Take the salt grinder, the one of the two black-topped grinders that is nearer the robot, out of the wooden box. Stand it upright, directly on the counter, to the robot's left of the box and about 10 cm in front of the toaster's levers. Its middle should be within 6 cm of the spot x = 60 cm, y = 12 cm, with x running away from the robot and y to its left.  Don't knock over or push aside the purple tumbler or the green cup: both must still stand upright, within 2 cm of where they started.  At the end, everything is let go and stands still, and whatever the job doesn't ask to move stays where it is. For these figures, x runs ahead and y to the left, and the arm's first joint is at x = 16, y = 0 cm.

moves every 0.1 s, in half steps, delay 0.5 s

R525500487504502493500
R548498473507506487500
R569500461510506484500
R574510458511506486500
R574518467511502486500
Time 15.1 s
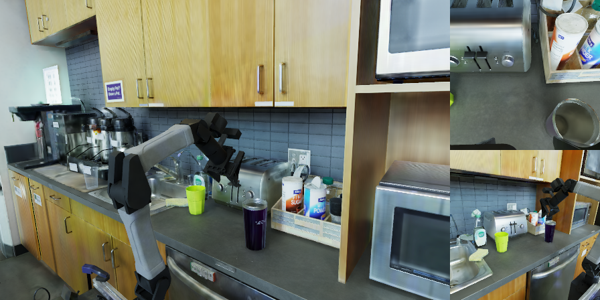C511 R501573480545568557577503436074

R573520472513498486500
R572518476513496486500
R575514475515496485500
R574512477515496485500
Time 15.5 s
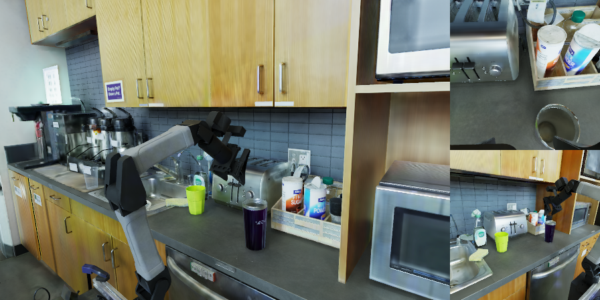C511 R510570474555560558572500431074

R574514477515496485500
R576516479515496485500
R578524480513496484500
R582532480513496486500
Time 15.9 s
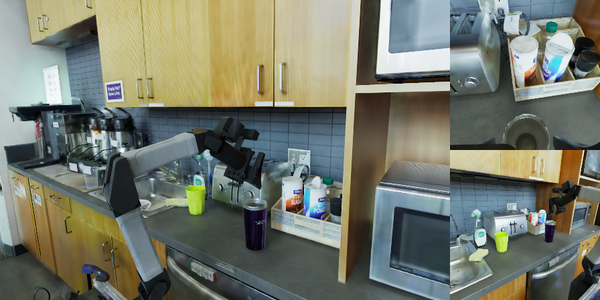C511 R523571467562552559569501427074

R586542481513496488500
R588546482512496490500
R587548484510498490500
R584550487510498490500
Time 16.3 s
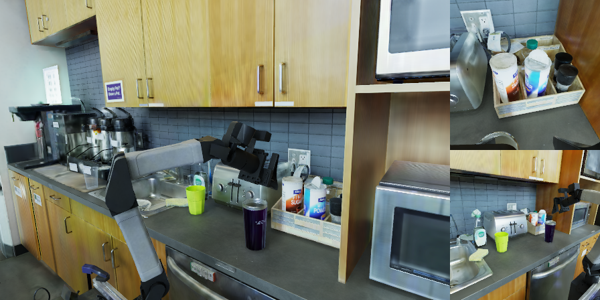C511 R535569460569539561566500425074

R584554489512498492500
R585562495511498494500
R586566500511498496500
R582572509511500498500
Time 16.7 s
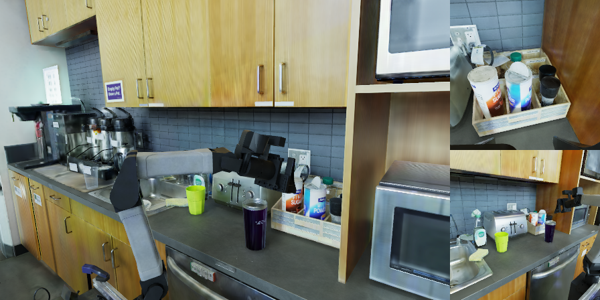C511 R549571455574529561564500423074

R574572516511502498500
R552558513508502500500
R544552513506502501500
R540550514505504503500
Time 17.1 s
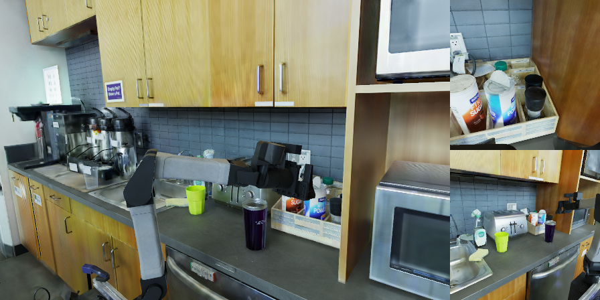C511 R563575453576521561563498422074

R542554515503504505500
R538556514503504507500
R528542514503504507500
R523528517
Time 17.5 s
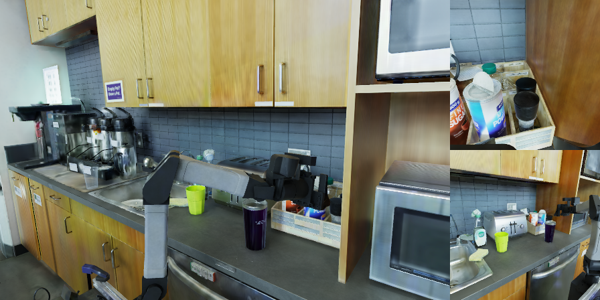C511 R572580455577516562563498422074

R523522519
R525524519
R523536517501504504500
R521542517501504506500
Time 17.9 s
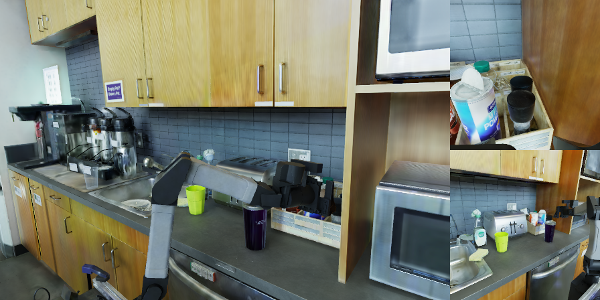C511 R577586455578516561561500421074

R519542516501504506500
R516538513503502507500
R512532511503502507500
R511528508501502506500
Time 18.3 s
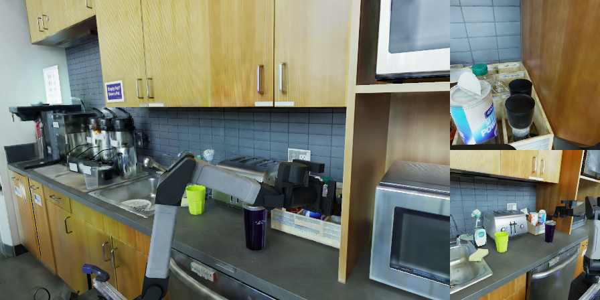C511 R579585457579513560561499421074

R509528508500502508500
R509530508500502508500
R509532508500502508500
R505532507500500508500
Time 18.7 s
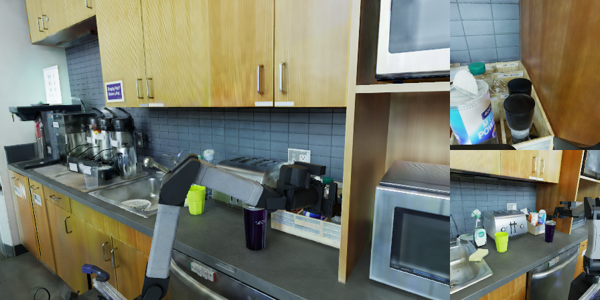C511 R580587458579513560560499420074

R503524505501500506500
R500510502
hold
hold
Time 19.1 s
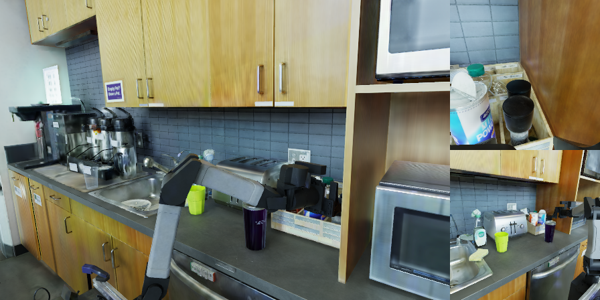C511 R581587458579513559560499420074

hold
R509504514
R519510526500498500500
R531510539
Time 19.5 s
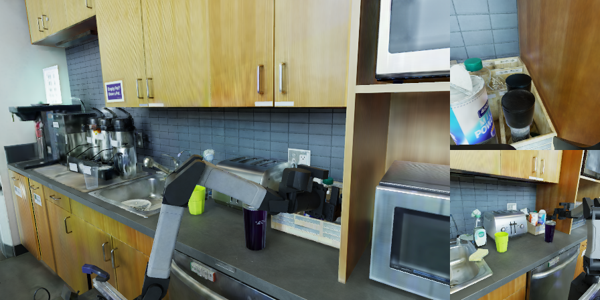C511 R582590459579515559560501420074

R537510540500496500500
R540504535
R540498525
R529500516
R524504513
R518510512499502506500
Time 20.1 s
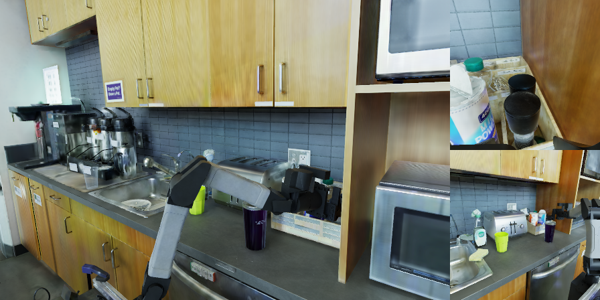C511 R585592465578516561561501421074

R516514512496502507500
R512520511496502509500
R511522508496500509500
R513524507496500509500
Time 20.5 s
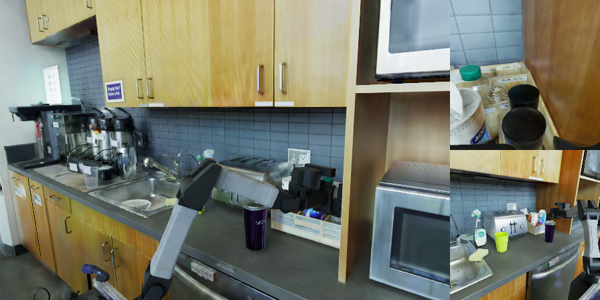C511 R591590469578512561562500421074

R513524507496500509500
R507524504496500509500
R502524502496500509500
R498522500498500510500
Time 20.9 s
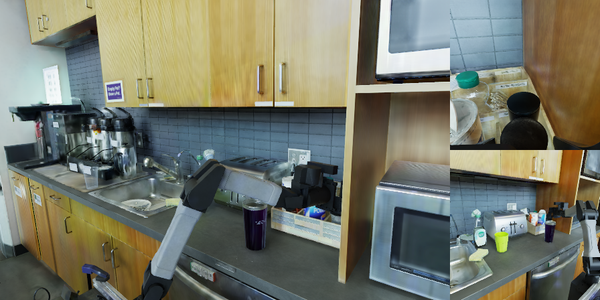C511 R594589471579511561561499421074

R498520498498500508500
R498520498498500508500
R498520498496500507500
R498520498496500507500
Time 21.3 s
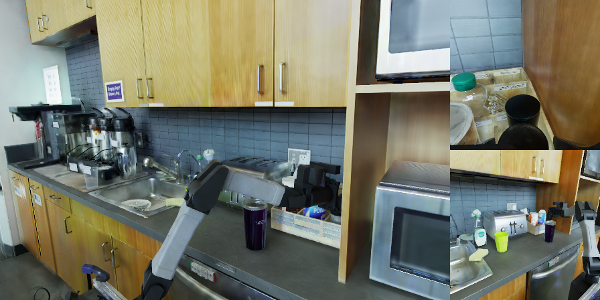C511 R596590472578512561561499421074

R498516498497500505500
R500508498
hold
hold
R500496500
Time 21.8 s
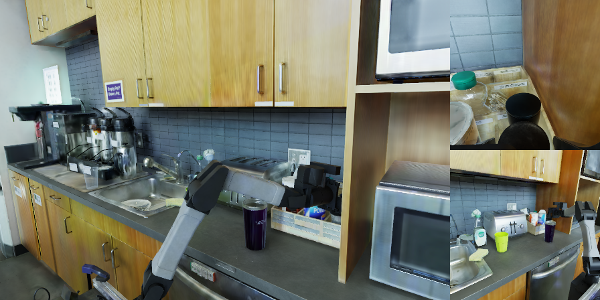C511 R595591472578514561561500421074

hold
hold
R500498500500500498460
R500498500500500500460
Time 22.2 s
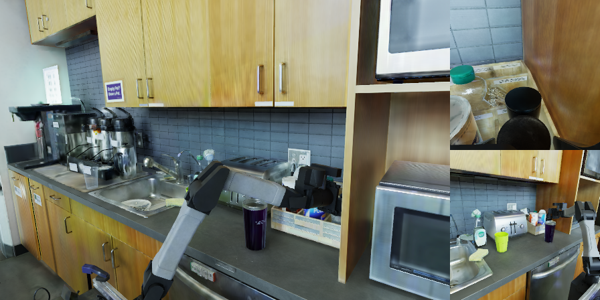C511 R595593472578516561561501421074

R500498500500500500460
R500498498500500500460
R500498500500500500460
R500498498500500500460
R500478498
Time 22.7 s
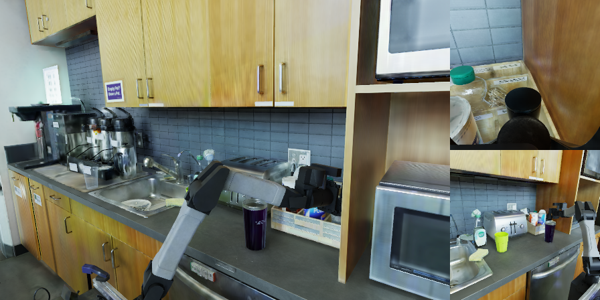C511 R595593472578516561561501421054

R500456498
R500430500
R502404500
R502380500502500490490
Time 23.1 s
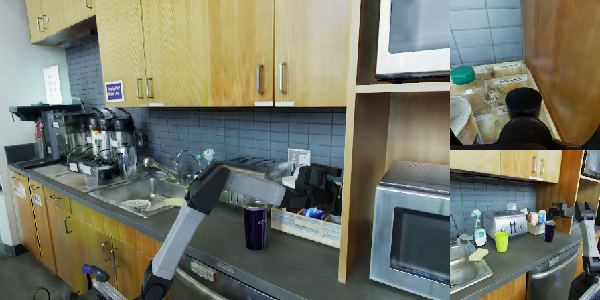C511 R595593472578516561561501421054

R500368498502500488490
R500370498504500489490
R498380500502500490490
R498396500502500492490
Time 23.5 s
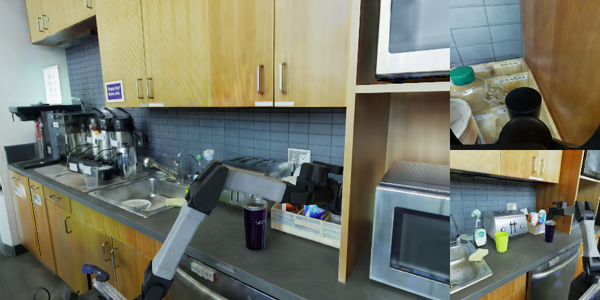C511 R595590472577521560561503421054

R496406497
R494424499
R494436499
R492454498
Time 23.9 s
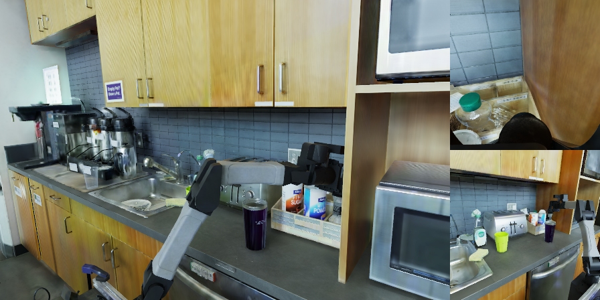C511 R596572472578518560561502421054

R494464499501500494490
R496470499502500492490
R498466500504500491490
R500456500505500487490
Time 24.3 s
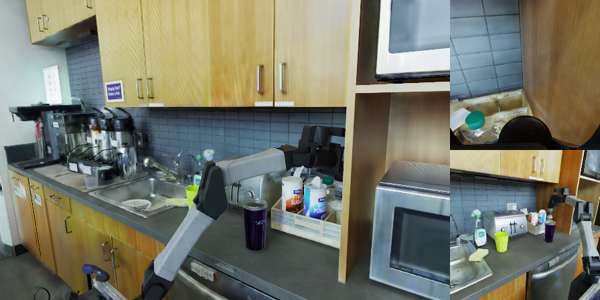C511 R597562472578518560561502421054

R500450500505500485490
R500450500505500485490
R500454500505500485490
R500462500505500487490
